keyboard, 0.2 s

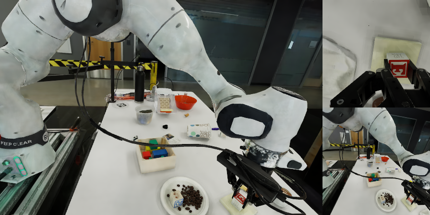R 279 425 323, -2 100 0, -56 -1 83, 29. Camera 463, 4 40 91, 100 -9 0

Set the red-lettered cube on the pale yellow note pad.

> x29
